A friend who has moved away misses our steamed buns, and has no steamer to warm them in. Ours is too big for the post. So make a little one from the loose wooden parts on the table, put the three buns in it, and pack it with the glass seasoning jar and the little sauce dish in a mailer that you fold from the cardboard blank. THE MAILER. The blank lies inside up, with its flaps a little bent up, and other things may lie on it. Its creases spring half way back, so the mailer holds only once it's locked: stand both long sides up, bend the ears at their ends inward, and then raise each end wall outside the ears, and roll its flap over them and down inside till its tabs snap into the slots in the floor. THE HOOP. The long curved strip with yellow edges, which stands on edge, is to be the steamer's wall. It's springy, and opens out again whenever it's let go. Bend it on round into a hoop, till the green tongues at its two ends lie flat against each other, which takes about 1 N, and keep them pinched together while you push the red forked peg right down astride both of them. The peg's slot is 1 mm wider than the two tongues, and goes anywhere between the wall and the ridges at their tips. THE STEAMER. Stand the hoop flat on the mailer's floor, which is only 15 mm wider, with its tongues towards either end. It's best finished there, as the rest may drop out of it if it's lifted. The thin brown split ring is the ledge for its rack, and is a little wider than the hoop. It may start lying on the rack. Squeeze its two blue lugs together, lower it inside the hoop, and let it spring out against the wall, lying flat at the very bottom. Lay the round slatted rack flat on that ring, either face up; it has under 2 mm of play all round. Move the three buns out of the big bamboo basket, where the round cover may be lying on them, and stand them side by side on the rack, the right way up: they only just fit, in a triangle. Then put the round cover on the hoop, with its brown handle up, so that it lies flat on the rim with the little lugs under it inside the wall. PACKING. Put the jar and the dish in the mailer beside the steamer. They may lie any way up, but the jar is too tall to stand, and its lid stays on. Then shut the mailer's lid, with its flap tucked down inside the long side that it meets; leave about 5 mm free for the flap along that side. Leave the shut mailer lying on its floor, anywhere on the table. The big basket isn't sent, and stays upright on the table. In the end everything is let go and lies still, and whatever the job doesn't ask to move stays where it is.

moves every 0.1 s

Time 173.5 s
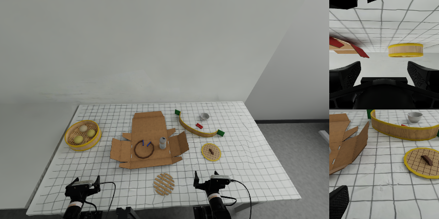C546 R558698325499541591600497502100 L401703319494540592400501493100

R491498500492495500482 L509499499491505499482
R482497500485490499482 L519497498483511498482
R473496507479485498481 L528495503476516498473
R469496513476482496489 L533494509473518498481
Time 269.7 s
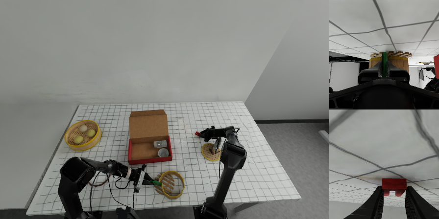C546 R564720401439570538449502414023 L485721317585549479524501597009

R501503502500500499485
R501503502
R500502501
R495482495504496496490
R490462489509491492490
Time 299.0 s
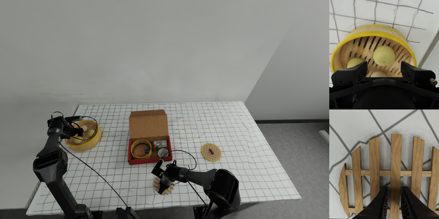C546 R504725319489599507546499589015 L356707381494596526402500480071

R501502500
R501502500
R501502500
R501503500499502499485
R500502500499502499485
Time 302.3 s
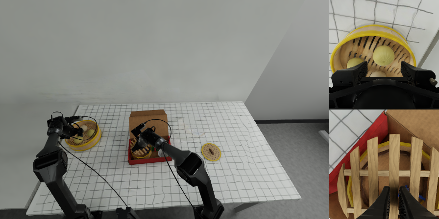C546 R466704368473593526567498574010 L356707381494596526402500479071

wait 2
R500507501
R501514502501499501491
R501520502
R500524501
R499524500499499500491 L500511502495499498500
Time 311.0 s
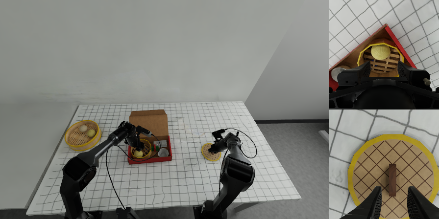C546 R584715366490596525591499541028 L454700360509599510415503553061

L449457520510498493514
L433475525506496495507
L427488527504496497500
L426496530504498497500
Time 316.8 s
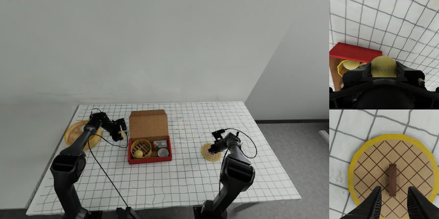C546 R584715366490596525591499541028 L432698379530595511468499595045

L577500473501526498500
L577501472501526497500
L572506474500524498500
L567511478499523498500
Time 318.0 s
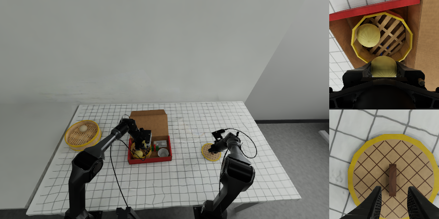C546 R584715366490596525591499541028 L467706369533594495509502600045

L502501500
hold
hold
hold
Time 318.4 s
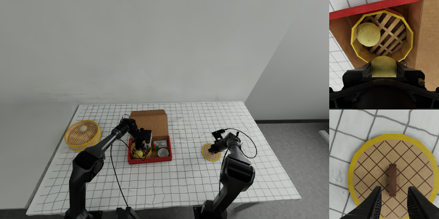C546 R584715366490596525591499541028 L467707369533594494509503600045

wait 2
L501510499501498500500
L502521498501496500500
L502528498501496500500
L503528500
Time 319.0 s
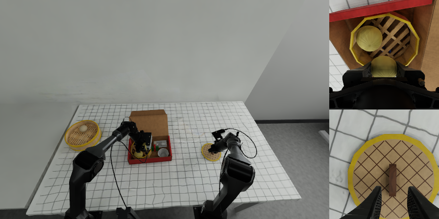C546 R584715366490596525591499541028 L467713368533594494507504600045

L503527501
L503527501
L503525501
L504524500
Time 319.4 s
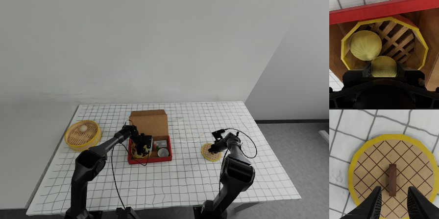C546 R584715366490596525591499541028 L467721368533594495506504600045

L503516500
L502509499
L501503499
L501500499
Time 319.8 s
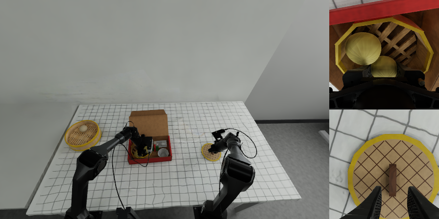C546 R584715366490596525591499541028 L468723368533594495506503600045

L501500499500500500514
L501500499500500500512
L501500500500500500506
hold
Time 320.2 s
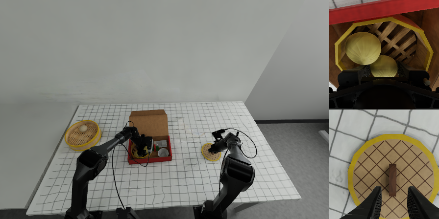C546 R584715366490596525591499541028 L468723368533594495506503600057

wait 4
L500494500
L499487500
L496466499
L494446499501499500500
L475437505504490500500
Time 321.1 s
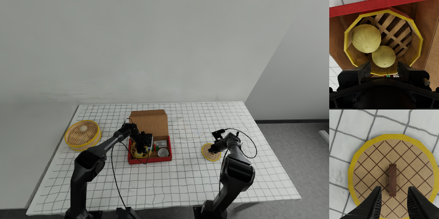C546 R584715366490596525591499541028 L468712368534594496506502600057

L458438511506480500500
L436459520503470501516
L422481523498464503516
L415496524495460503507
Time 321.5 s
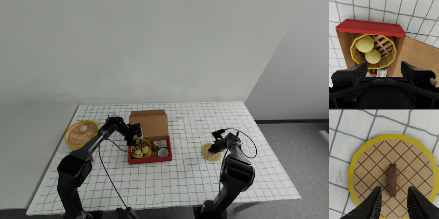C546 R584715366490596525591499541028 L450698374533594510475498597071

L414501524494458503500
L415500523495456503500
L416499523496456502500
L416498523498455501500
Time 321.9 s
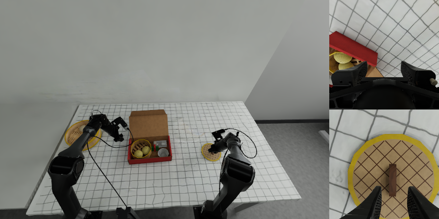C546 R584715366490596525591499541028 L423699379524595518432503574072

L415497524499455501500
L416497527501456501500
L416498528503456501500
L415499527504457500500
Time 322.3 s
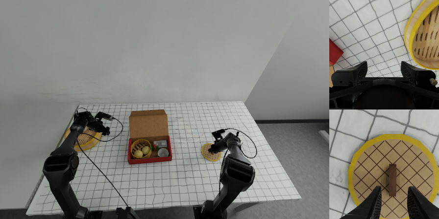C546 R584715366490596525591499541028 L398698385512596527406502533072

L415498527505458500500
L415497527507461500500
L415498527508462500500
L421505527508467500500
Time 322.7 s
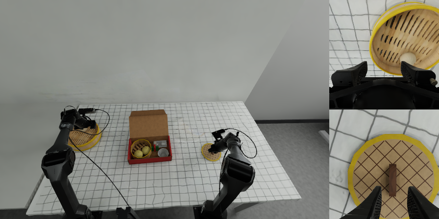C546 R584715366490596525591499541028 L374698394498594535401502490072

L428512527507471501500
L450522523504479500500
L468528519501486500500
L483519511500492500500
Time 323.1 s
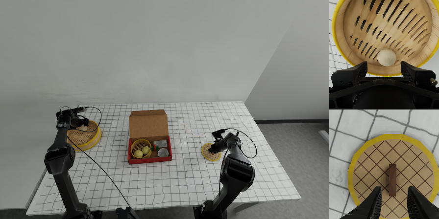C546 R584715366490596525591499541028 L359707401491593536405503468072

L491508505500496501500
L494499502
L495496501
L495497500
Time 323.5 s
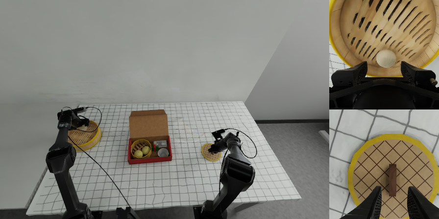C546 R584715366490596525591499541028 L359708402491593536406504466072

L495498500
L496498500
L498499500
hold
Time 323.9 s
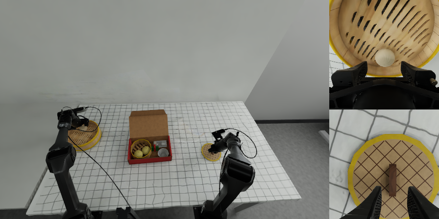C546 R584715366490596525591499541028 L358708402489593536406503466072

hold
hold
L498510503498500499500
L496520507496499498500
L496526507495499498500
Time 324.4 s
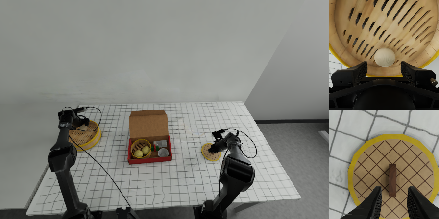C546 R584715366490596525591499541028 L357711404490593535406503465072

L496527505494499498500
L497525504496500498500
L497523504
L498515502
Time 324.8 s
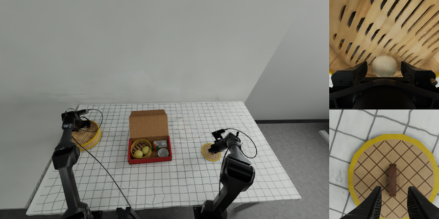C546 R584715366490596525591499541028 L357719405491595531406503465072

L498507502
L498499501
L498496500
L499496500500500500469
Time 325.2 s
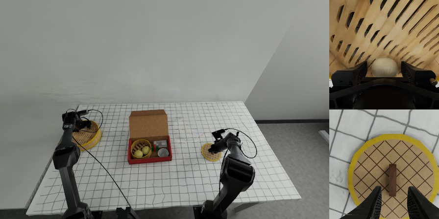C546 R584715366490596525591499541028 L356720405491595531406503465065

L499497500500500500469
L499497499500500500482
L499500498499500500495
hold
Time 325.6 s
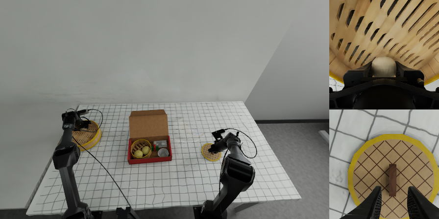C546 R584715366490596525591499541028 L356719406491595531406503465044

hold
hold
hold
hold
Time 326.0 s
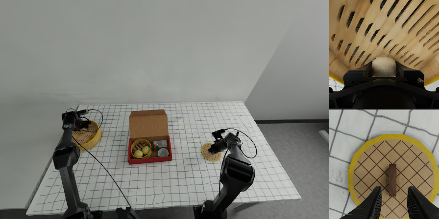C546 R584715366490596525591499541028 L356719405491595530406503465044

L502477497503497500500
L506456495505494501500
L529450487503493500500
L551453481501493499500
